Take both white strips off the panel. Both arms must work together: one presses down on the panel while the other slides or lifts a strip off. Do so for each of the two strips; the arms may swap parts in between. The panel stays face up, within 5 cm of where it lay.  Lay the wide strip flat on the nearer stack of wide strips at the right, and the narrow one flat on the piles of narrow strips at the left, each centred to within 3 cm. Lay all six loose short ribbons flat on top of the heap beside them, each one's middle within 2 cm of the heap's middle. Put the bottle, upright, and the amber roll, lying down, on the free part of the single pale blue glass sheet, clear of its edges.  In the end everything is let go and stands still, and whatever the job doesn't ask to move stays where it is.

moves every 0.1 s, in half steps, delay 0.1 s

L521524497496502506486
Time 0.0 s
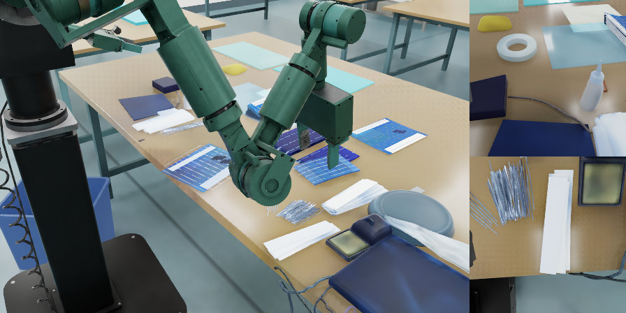C531 R544614441516598515554504416080e506590391 L412608623580537547551500414080e292586553

L543554488493504512486
R499504498 L566582486491506518493
L583598483488508521500
L589602482488510521500e589550566
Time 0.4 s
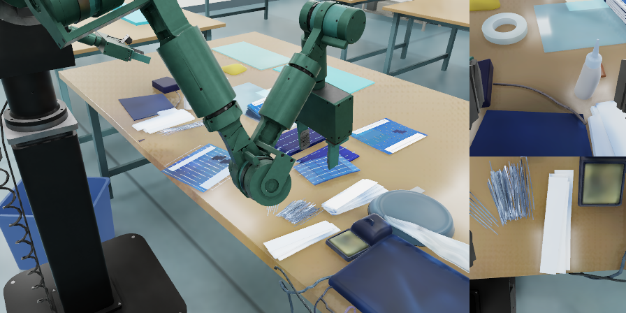C531 R544614441516598515554504416080e506590391 L424623622576550542548500412067e303594560

L590602484488510521500e594542561
L578590487490508520500
L570578484491506518500
L549556487493504512500
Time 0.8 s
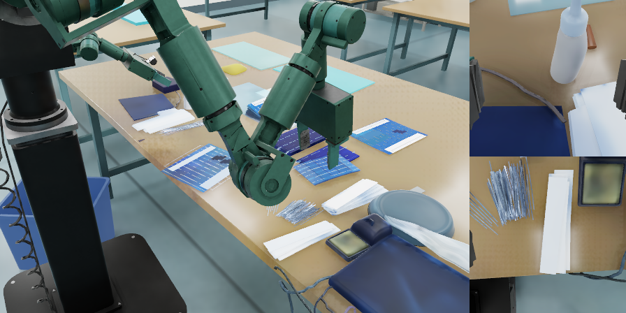C531 R544614441516598515554504416080e506590391 L440642619570563534544500410067e319602570

L535538490495504509500
L518520491498504505500
L506508495
L500504496
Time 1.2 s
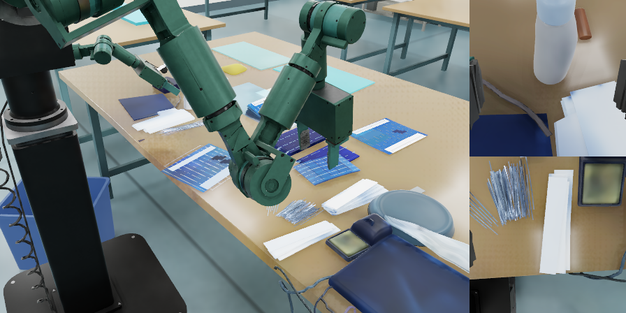C531 R544614441516598515554504416080e506590391 L444647619568566532543500410067e326603573

L501504493
L502504495
L502506495
L500504496
hold
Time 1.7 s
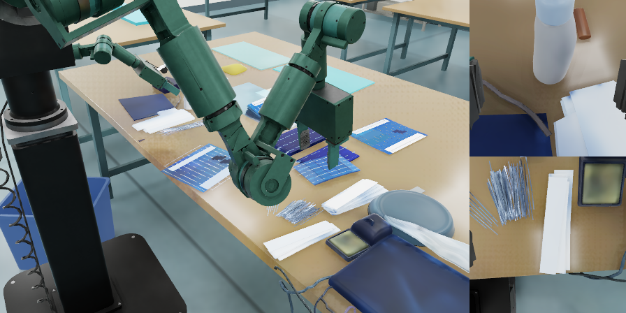C531 R544614441516598515554504416080e506590391 L444647618568567531542500409067e328603573

hold
L519520507
L538542515
L547546520
L547546520
L541538516
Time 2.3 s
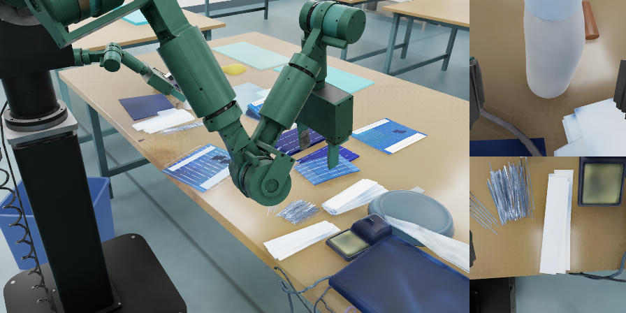C531 R544614441516598515554504416080e506590391 L451656621567567531542500409067e333604575

L534528515
L520514508
L505504502
hold
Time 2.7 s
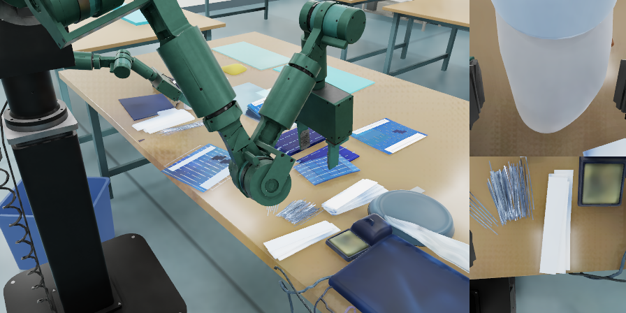C531 R544614441516598515554504416080e506590391 L457661623567567531542500409067e340605576

hold
L500500500499500498466
L500500500499500498466
L500500500500500500475
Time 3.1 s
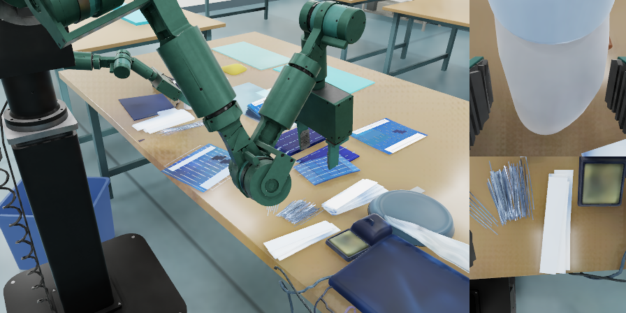C531 R544614441516598515554504416080e506590391 L457661623568567531541500409052e339605576

L500500500500500500486
L500500500500500500495
hold
hold
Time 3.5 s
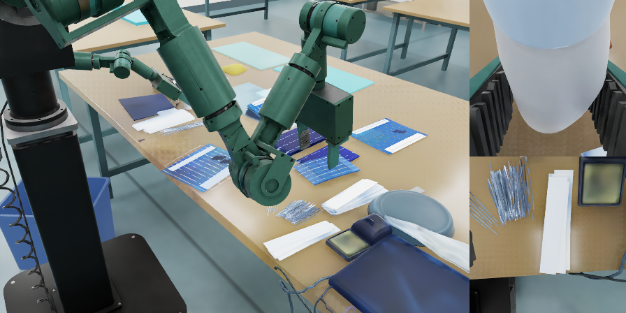C531 R544614441516598515554504416080e506590391 L457661623568567531541500409037e340604577

L500500500500500500506
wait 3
L512472506
L522444509
L560456524
L592480538
L607488542
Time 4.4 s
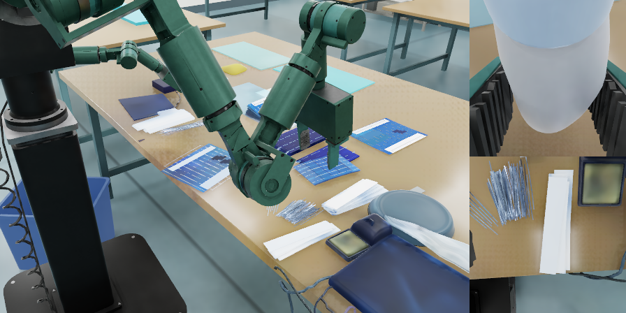C531 R544614441516598515554504416080e506590391 L468654628567567531542500409037e350603581

L607492542
L607494542
L609494543
L599498539499502498500
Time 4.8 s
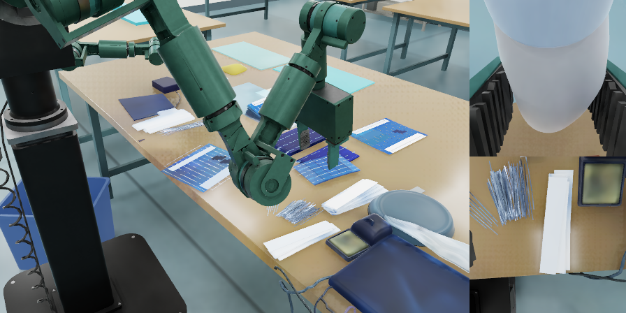C531 R544614441516598515554504416080e506590391 L490654637567567531542500409037e371597588

L587500534
L552518521
L527528509
L509522500
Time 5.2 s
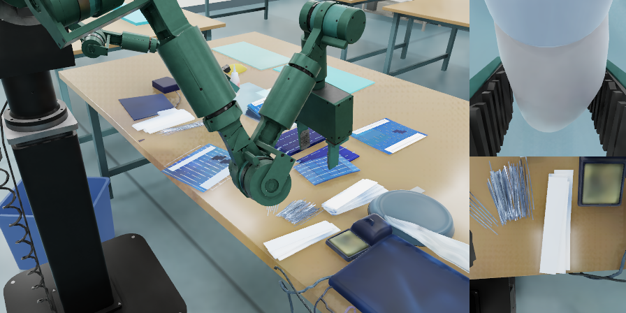C531 R544614441516598515554504416080e506590391 L501658641568567530541499409037e386590592

L504504500
L503496501
hold
hold
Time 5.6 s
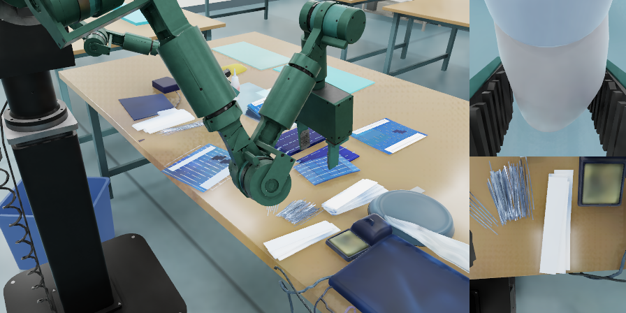C531 R544614441516598515554504416080e506590391 L501659641568567530541499409037e387589592

L500504500
L500508500
L500508500
L500508500
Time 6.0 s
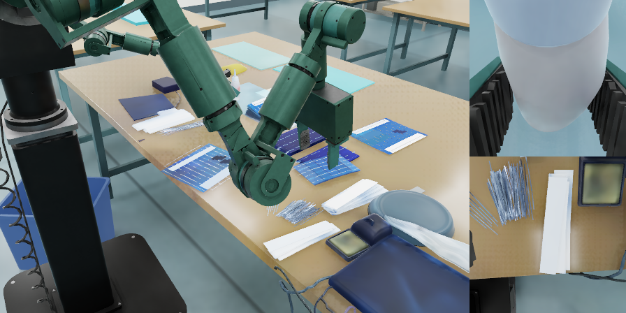C531 R544614441516598515554504416080e506590391 L501660641568567530541499409037e388589592

L500508500
L500508500
L500500500
L500500500
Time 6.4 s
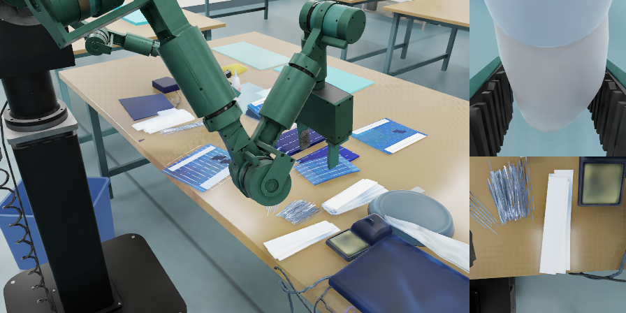C531 R544614441516598515554504416080e506590391 L502660642569566530541499409037e389588592

hold
hold
hold
hold
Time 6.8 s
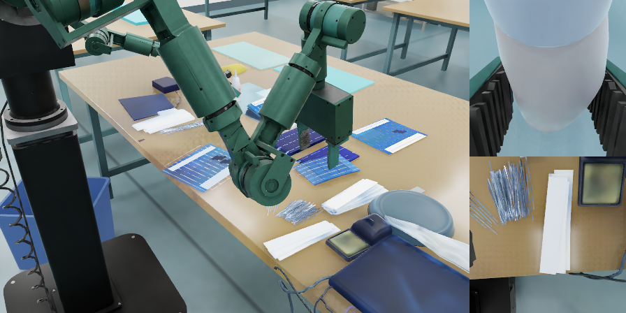C531 R544614441516598515554504416080e506590391 L503660642569566530541499409037e389588592

L500500500500500500519
L500500500500500500519
L500500500500500500512
hold
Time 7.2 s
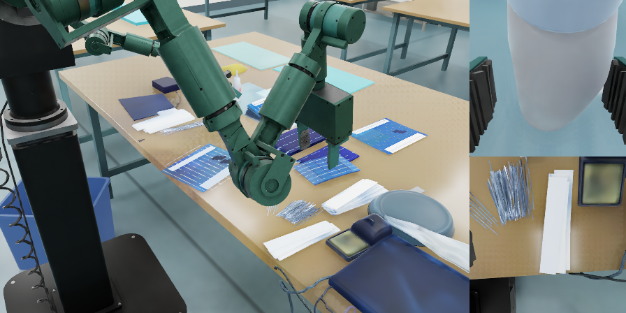C531 R544614441516598515554504416080e506590391 L502660641569566530541499409056e388589592

hold
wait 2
L478478491
L456458481
L433462461496498506500
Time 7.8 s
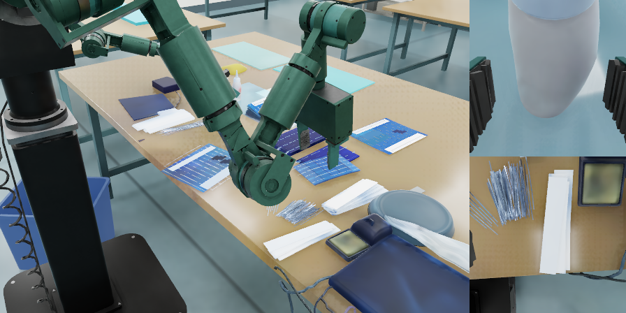C531 R544614441516598515554504416080e506590391 L498656639569566530541499409056e382592590

L420470450494494514500
L414490432491492522500
L410504419487488528500
L432530437489490523500
